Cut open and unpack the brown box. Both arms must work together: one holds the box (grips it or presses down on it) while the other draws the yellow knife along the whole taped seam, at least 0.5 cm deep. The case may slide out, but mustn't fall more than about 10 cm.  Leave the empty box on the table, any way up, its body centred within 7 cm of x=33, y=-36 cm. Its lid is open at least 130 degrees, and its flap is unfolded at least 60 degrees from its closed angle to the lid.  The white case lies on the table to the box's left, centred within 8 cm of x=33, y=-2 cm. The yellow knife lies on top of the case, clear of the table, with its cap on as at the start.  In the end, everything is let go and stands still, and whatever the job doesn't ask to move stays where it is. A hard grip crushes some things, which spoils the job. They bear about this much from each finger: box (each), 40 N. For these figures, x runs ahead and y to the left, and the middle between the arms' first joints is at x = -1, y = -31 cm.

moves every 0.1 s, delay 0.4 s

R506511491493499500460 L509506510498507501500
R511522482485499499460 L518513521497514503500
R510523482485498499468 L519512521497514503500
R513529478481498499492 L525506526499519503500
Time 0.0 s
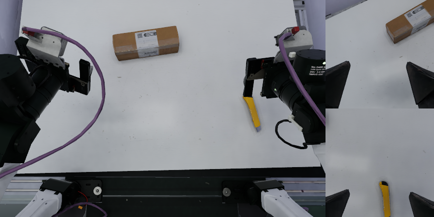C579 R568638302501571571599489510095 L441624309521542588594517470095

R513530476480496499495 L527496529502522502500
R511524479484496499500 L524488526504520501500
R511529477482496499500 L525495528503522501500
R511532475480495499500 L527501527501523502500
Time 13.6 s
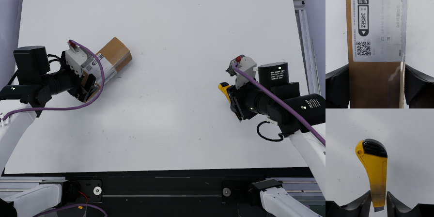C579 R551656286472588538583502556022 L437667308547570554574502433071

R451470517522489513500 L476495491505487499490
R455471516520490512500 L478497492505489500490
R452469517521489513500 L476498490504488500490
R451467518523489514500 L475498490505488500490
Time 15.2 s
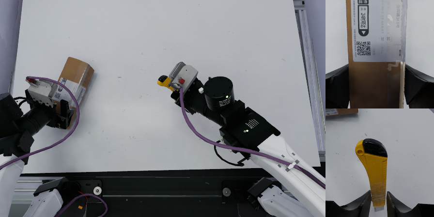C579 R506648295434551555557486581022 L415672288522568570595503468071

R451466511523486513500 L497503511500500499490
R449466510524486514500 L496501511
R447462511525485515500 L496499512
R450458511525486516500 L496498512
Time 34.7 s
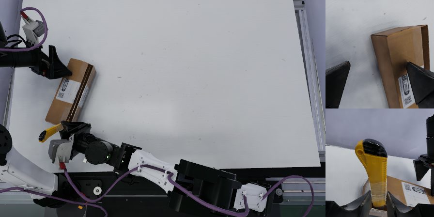C579 R419661268407503536531459586022 L412672322559572537579458454095

R527472500482508507490 L490541474485502509500
R523464497486508508490 L489540474485502509500
R523459500489509509490 L492530481489502508500
R523466504491509509490 L494519489494501506500
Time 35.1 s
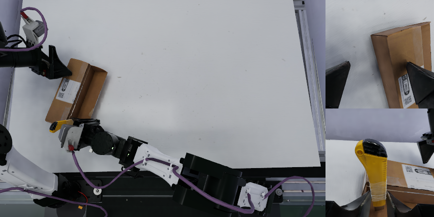C579 R424667272408512537533476591022 L412672322559572537579458454095

R529482504490509506490 L496509496498501504500
R530488504490509504490 L497498503502501503500
R537486504488511505490 L496491503502501503500
R543479505486513508490 L495484503501500503500
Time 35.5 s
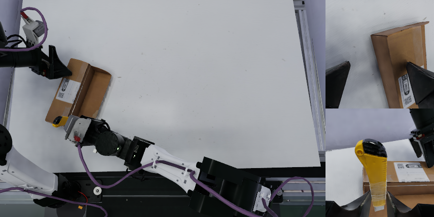C579 R429657272410511542541491591022 L412672322559572537579458454095

R539479505488512508490 L495483502501500503500
R542478508488514509490 L499479489502497507500
R544483511487515509490 L504478475503494511500
R542494510488513506490 L505477472504493512500
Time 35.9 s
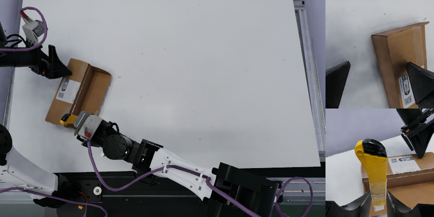C579 R437654272413513548549503587022 L411671322559572537579459454095

R545495511487514506490 L506472472509492514500
R547495511486514507490 L505476474512491516500
R542498508487512505490 L504490473507491513500
R545498509487513506490 L504494471507490514500
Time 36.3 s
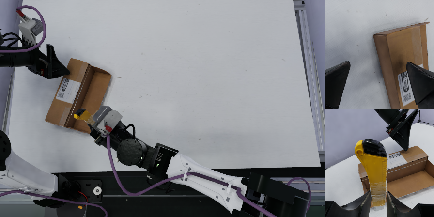C579 R448647272418512556558518580022 L411668320554574541582465454095

R546498509486514507490 L503495473509489516500
R543505507487512505490 L503499473508489514500
R546505508486514505490 L502501474510488515500
R547505508485514505490 L499504478512487516500
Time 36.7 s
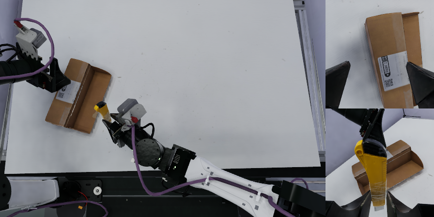C579 R459644274425514564565532569022 L414661311542575551588481456095

R542509507487512504490 L498510480509488514500
R546510508486513504490 L496512488503491509500
R548512508485514504490 L491511501500492505500
R543515505486512502490 L491514503497493503500
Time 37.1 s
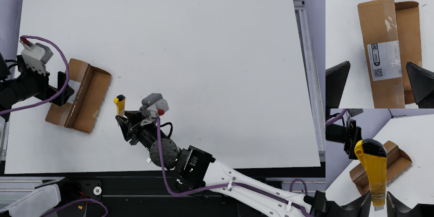C579 R470641276431516571569545557022 L417661302529574561592497460095

R546514506485513503490 L494521499493495501500
R547515505484513504490 L496523496492496500500
R542519504486511502490 L497521496493496500500
R544520504485511502490 L497520496493496500500
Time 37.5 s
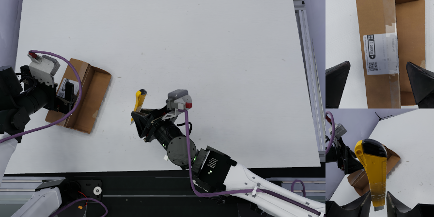C579 R482639278439521576571557542022 L417663299520573566593506465095

R540520502485510502490 L497519496493496500500
R539522502485510502490 L498520495492497500500
R529522499488506500490 L498516495494497501500
R523522497489504499490 L497513495495497501500
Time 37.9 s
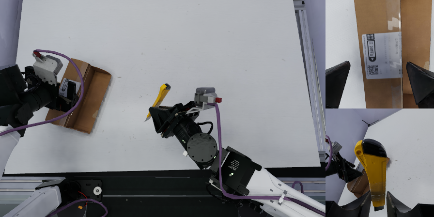C579 R494637281447526581570567525022 L417668299519576562594504466095

R520523497490503499490 L497510495496497501500
R520522498490503499490 L498511495495497501500
R519520498491503499490 L498512495495497501500
R516518497492502499490 L498511495495497501500
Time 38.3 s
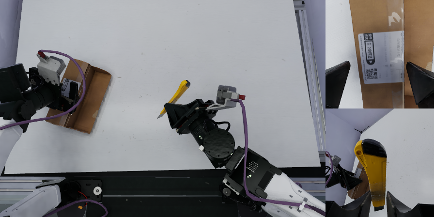C579 R504637282454531583568573511022 L417672299520579558594501466095

R514518497493502498490 L498510495496497501500
R513518497494502498490 L498509496496497501500
R513517498494502498490 L498509496496497501500
R513516499494502499490 L498509496496497501500
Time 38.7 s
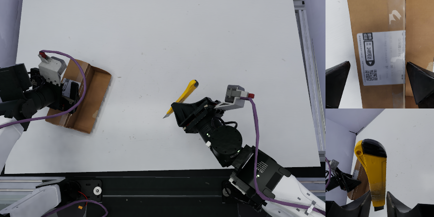C579 R509638283457536583566575503022 L417674298520580556594500466095

R511516499495501498490 L498508496496497501500
R507515498496500498490 L498506496497497501500
R504515497497499497490 L498505496497497501500
R503515497498498497490 L498504496498497501500
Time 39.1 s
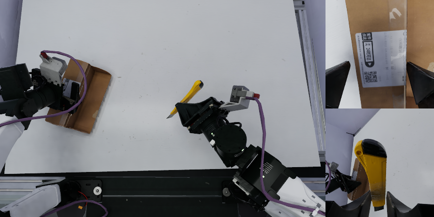C579 R512639283459538583565576498022 L417675298520581555594500466094

R503514498498498497490 L498504496498497501500
R503514498498499497490 L498504497498498501500
R503512498499499497490 L499504497
R502508499 L500504497
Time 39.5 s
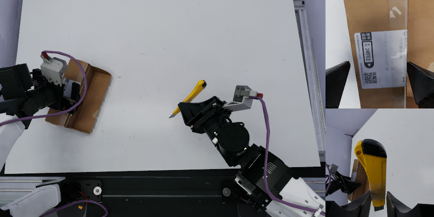C579 R513639283459540582565576495022 L417676298520581554594499466094

R501504500 L501503497
L501503497
L501502498
L501501499
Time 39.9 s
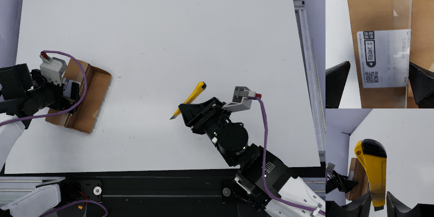C579 R514642282460542581566575494022 L416676298518582554595500468094

L501501499
hold
R515499503496505503506 L500500499499500500491
R530500504491509506500 L500500500500500500491
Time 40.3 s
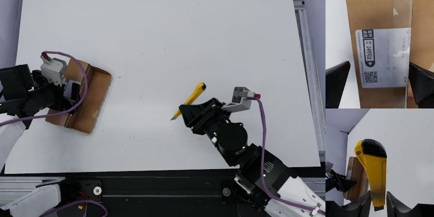C579 R514643282460543581567574494022 L416677297518583554595500468094

R532501504489510507500 L500499500500500500482
R536503500486511508500 L500499500500500500482
R535508497483510508500 L500499500500500500482
R530509496483508507500 L499499500500500500489
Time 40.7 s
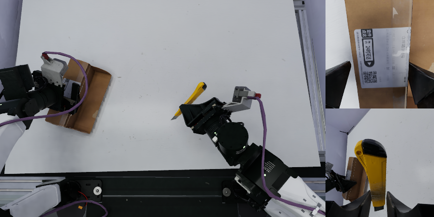C579 R516643283461543581567574493022 L416677297518583553595500468089

R533507497483510509500 L499499500500500500493
R532503495483510510500 L499499500500500500493
R526498496485508510500 L499499501500500500493
R530495498485510511500 L496496501498500494490
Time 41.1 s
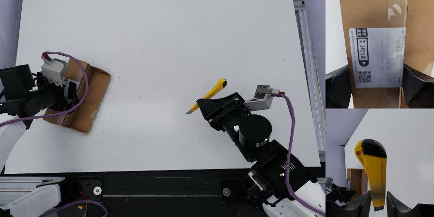C579 R529643286469548582560577478022 L416677297518583553595499468070

R530494498485509512500 L494492502496500487490
R525496497486508511500 L495492503495500485504
R528498497485509511500 L494489503494501483500
R527500496484508511500 L497487502495503480500
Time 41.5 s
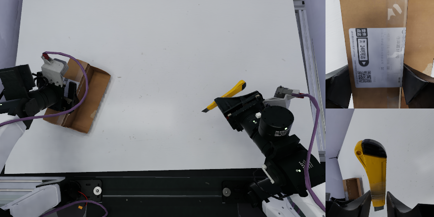C579 R541646287476558578552576459022 L416677297518583553595499468069

R522499496485507510500 L499488501496503482490
R528499498485509510500 L499486501496503480490
R528500496485508510500 L502484500496504478504
R523499496487506510500 L503484501496504480500
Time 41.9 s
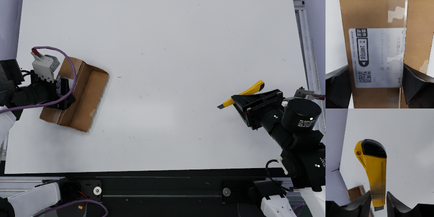C579 R553646288480565573539574445022 L413676298527583549595486471069

R513498496490503507500 L502481501497504479490
R497496494494498505500 L503477500497504478490
R490494495497496504500 L502471501499503481504
R492494496498497503500 L501467501500503486500
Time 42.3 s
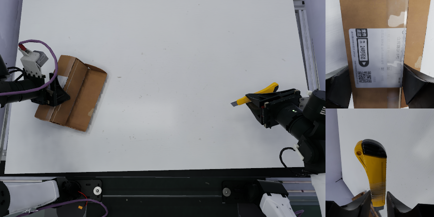C579 R565647289484573567525568431022 L410674299540581544591469474069

R493494497498497502500 L506464499502503489490
R493494497499497502500 L508463499502503491490
R494495498 L515468496502502491504
R495498499 L521471493501501491500
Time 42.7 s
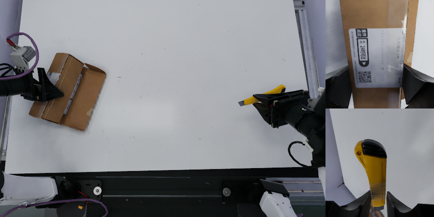C579 R568648288484576563520565427022 L407671300550577540586456476069

R497500499 L525472492502501491500
L526467492502501491490
L524463493502501492490
L520462495502501492504
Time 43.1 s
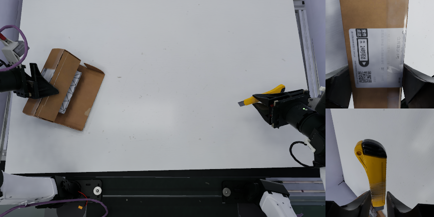C579 R567647288482576563521565427022 L407665301553575539585453475069

L516461497502500493500
L513460498503500493500
L512459498504500494490
L512458498504500494490
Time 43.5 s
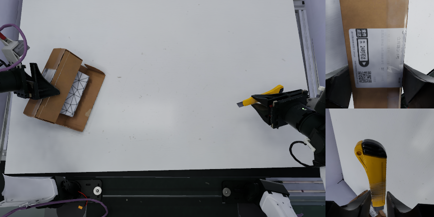C579 R566647288480576562521565427022 L410661299555575538584451475069

L512457498504500494504
L512457498504501494500
L513456498505501495500
L514456497505501496490
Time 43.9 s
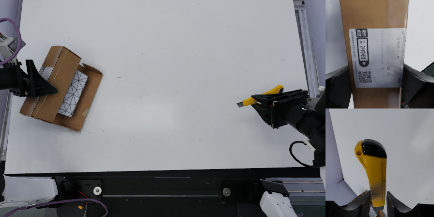C579 R566647288480576562521565427022 L410656299555575537583450476069

L517452495506501502490
L519449494507501506504
L518449493508501510500
L513461492506500508500
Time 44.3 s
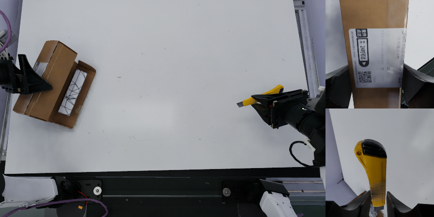C579 R566647288480576562521565427022 L410649300555575538584451475069

L508469492505499508490
L505476492503498507490
L505477494503499507504
L506475495504499507500
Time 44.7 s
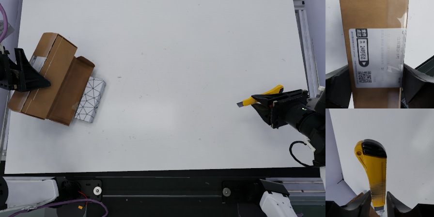C579 R566647288480576562521565427022 L414638299551576541586458471069

L506474495505499506500
L505475494505499506490
L505476494505500505490
L505476495505500505504
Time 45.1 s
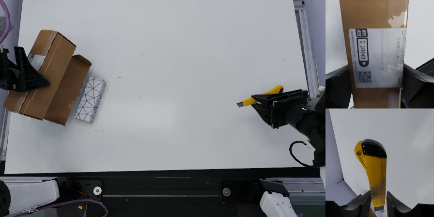C579 R566647288480576562521565427022 L415634299545579542589464471069

L505479495505500504500
L504482495504500503500
L504484495504499502490
L503485496504500501490
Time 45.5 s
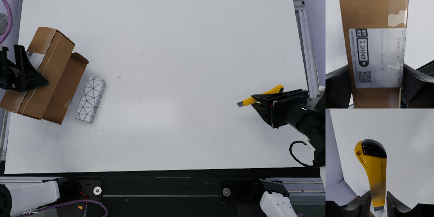C579 R566647288481576562521565427022 L416630298541580543591470471069

L504485496504500501504
L504485497504500501500
L504486497504500500500
L503490498503500500490
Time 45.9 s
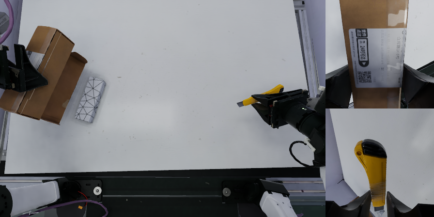C579 R566647288481576562521565427022 L416629298539581543591472471069

L501496499
L501501500500500499504
L500503501
L500503502
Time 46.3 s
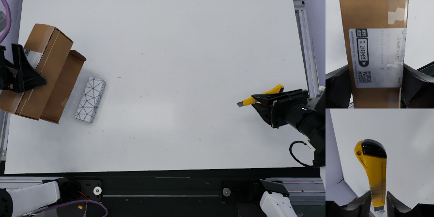C579 R566647288481576562521565427022 L417626297538580546592474470069

L500503502499500499490
L500503502
L500503502499500499504
L500503501
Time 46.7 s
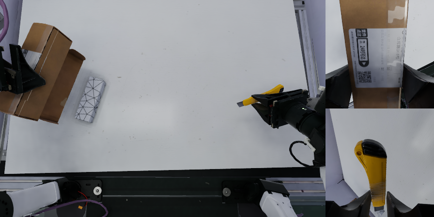C579 R566647288481576562521565427022 L417625297538580547592475470069

L500503501
L500503501499500499490
L500502501
L500502501499500499504
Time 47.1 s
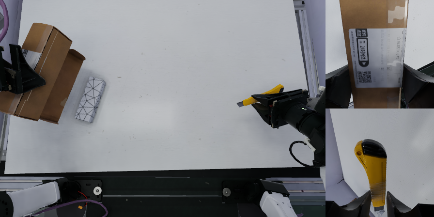C579 R566647288481576562521565427022 L417625297538580547592475470069

hold
hold
L501499500501501500490
hold
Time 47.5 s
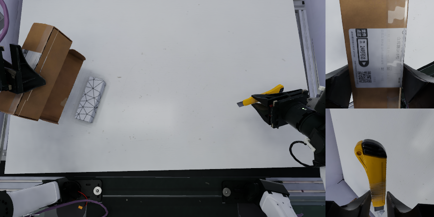C579 R566647288481576562521565427022 L417625297538580546592474470069

L501499500501500500504
hold
hold
L512501509503503504490
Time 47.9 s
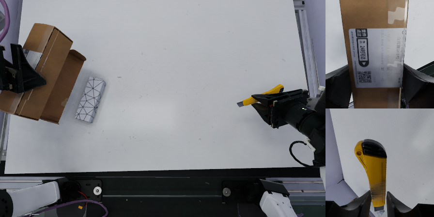C579 R566647288481576562521565427022 L417626297538580546592474470069

L523502518505506508490
L533503527507508512504
L522504522506504511500
L517505525507502513500
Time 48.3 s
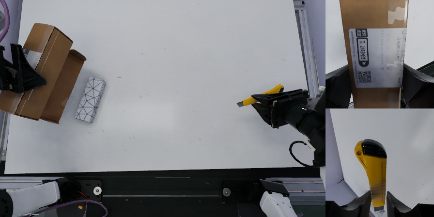C579 R566647288481576562521565427022 L417625297538580546592474470069

L515507529507501514490
L521508534508502517490
L517508529506502514504
L515505532508501515500
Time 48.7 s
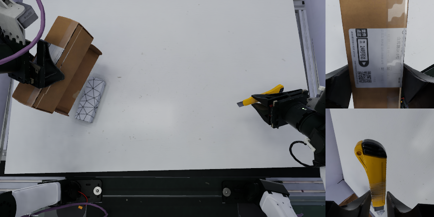C579 R566647288481576562521565427022 L429625302540579546589480458069

L514500535511501515500
L521496540513502517490
L518495534512502514490
L517495535512501514504
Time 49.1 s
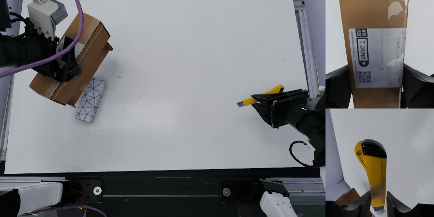C579 R566647288481576562521565427022 L439628308535582546586490451069

L515496536512501515500
L521494541514502516500
L518495534513502513490
L519497533513503514490
